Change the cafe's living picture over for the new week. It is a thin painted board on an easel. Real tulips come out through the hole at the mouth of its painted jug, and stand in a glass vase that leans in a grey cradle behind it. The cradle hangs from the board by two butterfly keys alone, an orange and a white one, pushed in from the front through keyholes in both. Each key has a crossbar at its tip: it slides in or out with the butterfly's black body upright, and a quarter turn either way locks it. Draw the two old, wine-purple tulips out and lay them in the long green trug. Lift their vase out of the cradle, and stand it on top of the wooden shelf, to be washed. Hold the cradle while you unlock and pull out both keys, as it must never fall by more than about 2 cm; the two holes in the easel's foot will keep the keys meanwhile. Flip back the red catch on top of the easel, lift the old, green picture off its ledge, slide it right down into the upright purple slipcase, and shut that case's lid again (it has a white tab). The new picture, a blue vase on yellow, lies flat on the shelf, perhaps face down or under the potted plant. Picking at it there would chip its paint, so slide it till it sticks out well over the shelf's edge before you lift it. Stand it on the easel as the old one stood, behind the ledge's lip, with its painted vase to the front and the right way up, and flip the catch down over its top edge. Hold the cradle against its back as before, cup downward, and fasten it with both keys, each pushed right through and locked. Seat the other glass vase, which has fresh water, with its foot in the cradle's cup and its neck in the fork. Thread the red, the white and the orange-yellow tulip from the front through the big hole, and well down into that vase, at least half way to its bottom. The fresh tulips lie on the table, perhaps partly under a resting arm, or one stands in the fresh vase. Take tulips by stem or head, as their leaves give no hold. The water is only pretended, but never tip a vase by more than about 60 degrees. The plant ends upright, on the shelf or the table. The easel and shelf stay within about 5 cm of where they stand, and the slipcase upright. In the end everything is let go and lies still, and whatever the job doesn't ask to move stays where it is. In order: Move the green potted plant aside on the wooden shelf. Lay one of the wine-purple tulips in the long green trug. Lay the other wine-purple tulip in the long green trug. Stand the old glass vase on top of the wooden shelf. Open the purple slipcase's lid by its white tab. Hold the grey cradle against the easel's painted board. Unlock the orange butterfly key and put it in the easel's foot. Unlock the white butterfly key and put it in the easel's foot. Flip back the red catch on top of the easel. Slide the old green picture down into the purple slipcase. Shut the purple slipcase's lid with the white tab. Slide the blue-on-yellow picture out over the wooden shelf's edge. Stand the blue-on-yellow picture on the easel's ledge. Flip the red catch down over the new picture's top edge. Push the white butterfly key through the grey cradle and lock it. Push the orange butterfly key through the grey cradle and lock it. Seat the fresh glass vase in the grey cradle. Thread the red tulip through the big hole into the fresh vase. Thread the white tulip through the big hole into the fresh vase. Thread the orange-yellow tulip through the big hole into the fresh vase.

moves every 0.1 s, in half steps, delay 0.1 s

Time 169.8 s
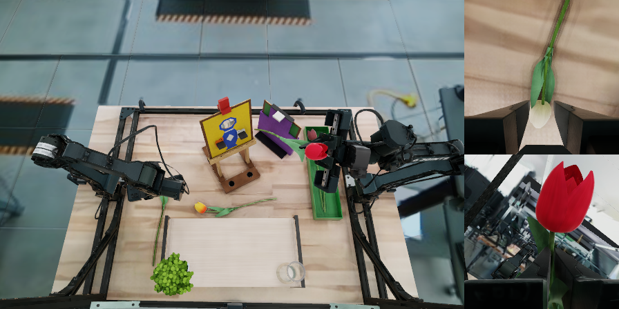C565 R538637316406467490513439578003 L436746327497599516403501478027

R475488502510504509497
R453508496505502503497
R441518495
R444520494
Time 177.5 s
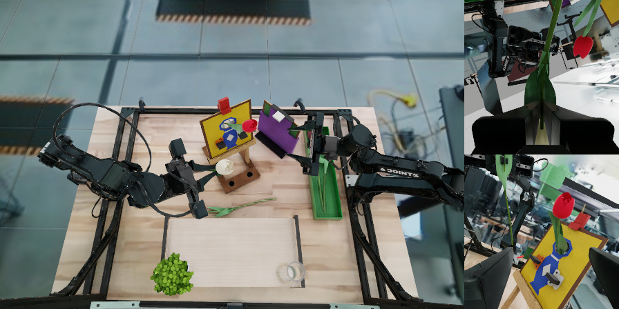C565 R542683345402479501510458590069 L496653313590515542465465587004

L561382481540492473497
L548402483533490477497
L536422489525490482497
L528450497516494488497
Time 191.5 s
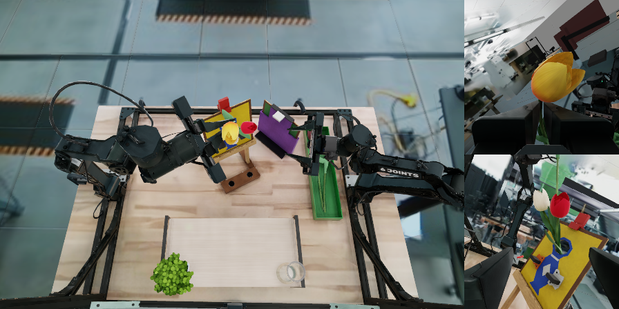C565 R542683345402479501510458590069 L502626328587495550543556430004

hold
L499514510
L499528520500502500497
L499536527498502499497
L499534529
L499536535494498500497
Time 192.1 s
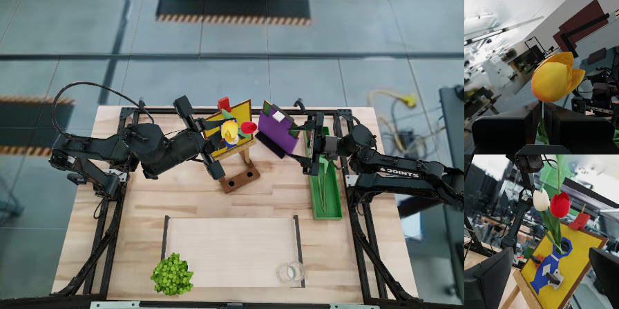C565 R542683345402479501510458590069 L502632332587496549543556429004

L499534537491498502497
L500536539491498502497
L499538537493498502497
L499544537493496504497
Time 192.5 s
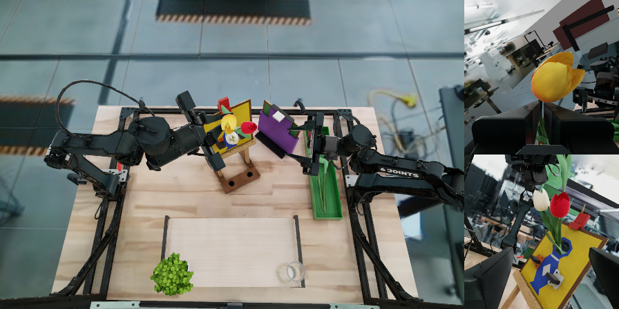C565 R542683345402479501510458590069 L501639340586500551544552427004

L498544541489496501497
L497550543487496503497
L495554544487498503497
L496554538491498504497
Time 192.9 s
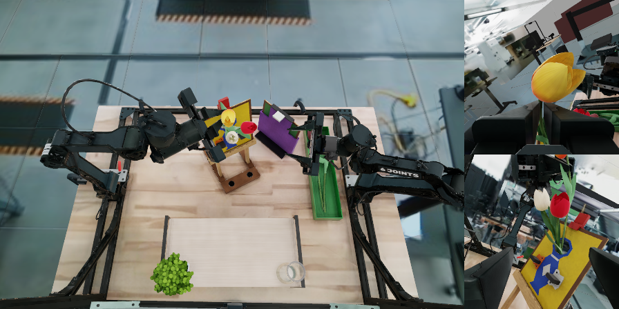C565 R542683345402479501510458590069 L500648349584505554545547425004

L499554527495498503497
L504560516500498506497
L505564514504498507497
L506556510504500507497
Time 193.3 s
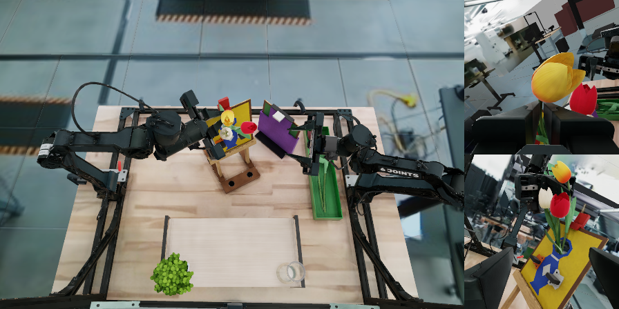C565 R542683345402479501510458590069 L500660354583509555546546424004

L504550507504500507497
L501526502
L500510500
hold
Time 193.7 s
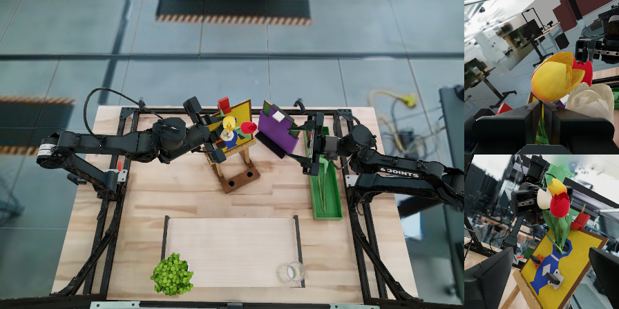C565 R542683345402479501510458590069 L500667355582511556544550425004

hold
hold
L499498504500502500517
L496492509500500500517
L471492491500500500513
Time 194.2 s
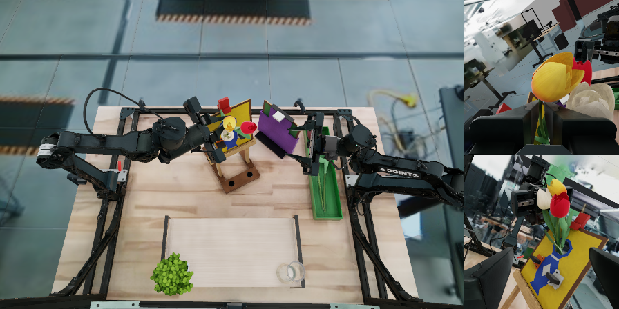C565 R542683345402479501510458590069 L500667355583511555543550425012

L447492472
L424492451
L411494446
L403492442498500501540
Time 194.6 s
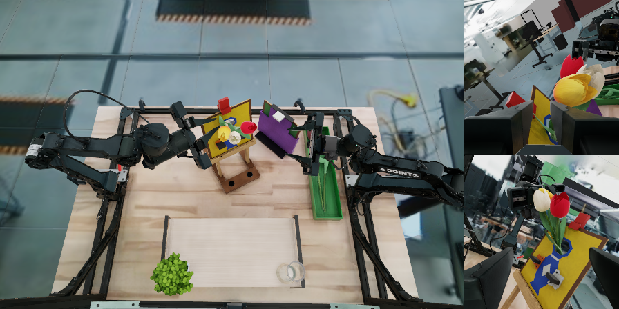C565 R542683345402479501510458590069 L489665349583510555543550425019

L402490440498500501540
L423492453498500499538
L444496467500498500519
L475498485500498500508
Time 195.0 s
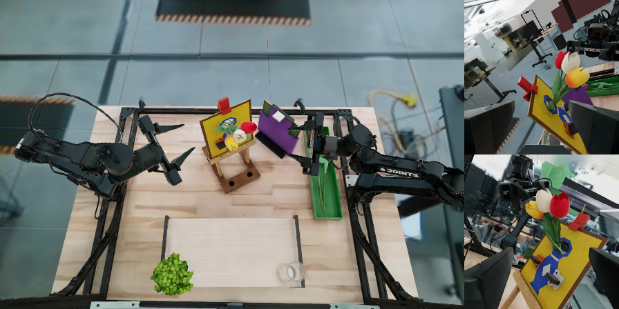C565 R542683345402479501510458590069 L472663338583511555543550425065

L491498496
hold
hold
hold
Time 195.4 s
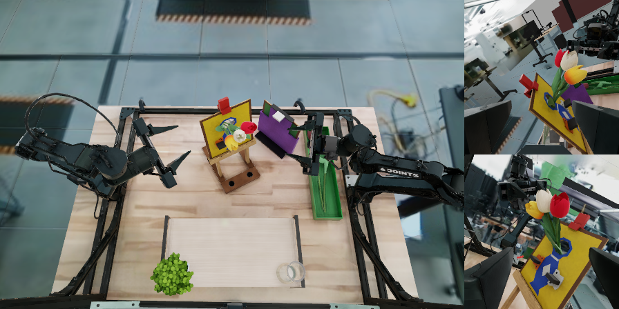C565 R542683345402479501510458590069 L469663336583511555544550425069

hold
hold
hold
hold
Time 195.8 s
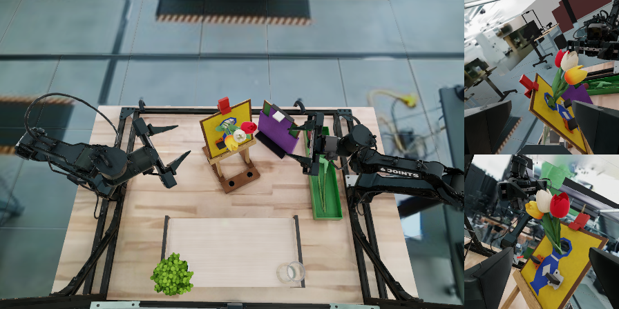C565 R542683345402479501510458590069 L469662336583510555544550425069

hold
hold
hold
hold
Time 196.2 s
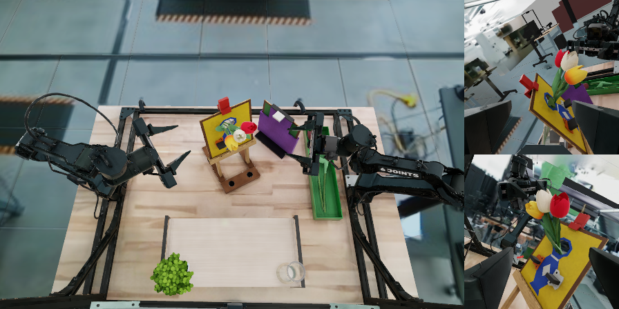C565 R542683345402479501510458590069 L469662336583510555544550425069

hold
hold
hold
hold
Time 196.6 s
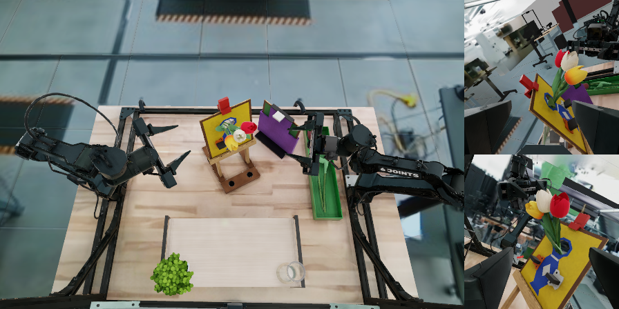C565 R542683345402479501510458590069 L469662336583510555544550425069

done
